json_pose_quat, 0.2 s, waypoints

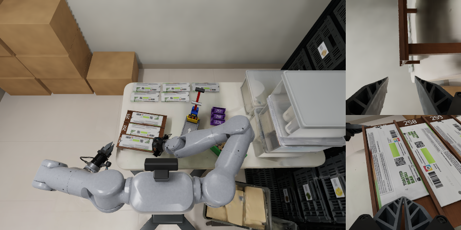R 305 79 106, 34 59 -73, 87 -49 1, 0. L 321 342 82, 87 -50 -3, -3 2 -100, 36. Camera -91 -32 1212, 48 -1 -88, -1 -100 1
{"right": {"position": [0.305, 0.079, 0.106], "rotation": [0.183, -0.801, -0.472, -0.318], "gripper": 0.000}, "left": {"position": [0.321, 0.342, 0.082], "rotation": [0.347, -0.360, 0.622, -0.602], "gripper": 0.036}}

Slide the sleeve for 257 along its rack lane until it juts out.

{"right": {"position": [0.302, 0.063, 0.092], "rotation": [0.183, -0.805, -0.468, -0.315]}}
